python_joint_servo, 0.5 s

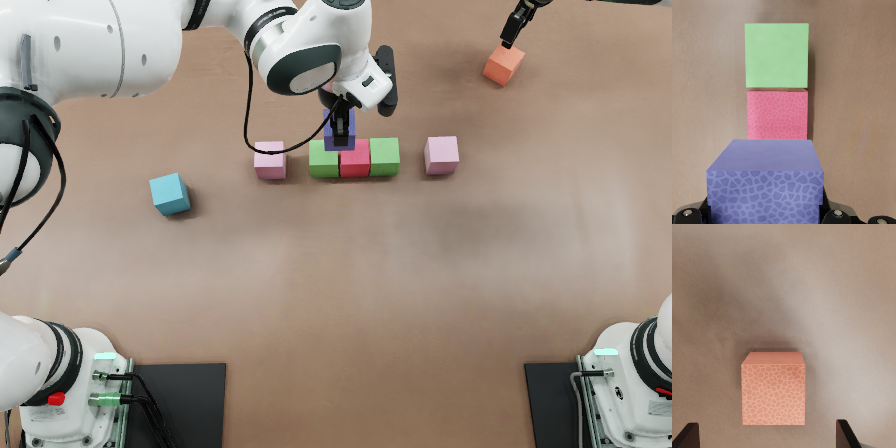R joints -5 35 22 -91 -14 124 -31, 668 -360 131, -1 0 -100, 80 -60 0, 89. L joints -27 30 -27 -99 17 125 27, 428 22 150, -1 1 -100, -100 -2 1, 59. Camera -98 24 1029, 35 1 -94, -1 -100 -1
right.servo_j([-0.079, 0.613, 0.380, -1.593, -0.253, 2.156, -0.537])
right.gripper.move(0.089)
left.servo_j([-0.467, 0.522, -0.474, -1.731, 0.303, 2.180, 0.478])
left.gripper.move(0.059)

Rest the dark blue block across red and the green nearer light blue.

right.servo_j([-0.051, 0.697, 0.335, -1.627, -0.275, 2.286, -0.516])
left.servo_j([-0.485, 0.573, -0.447, -1.755, 0.329, 2.253, 0.461])
left.gripper.move(0.019)
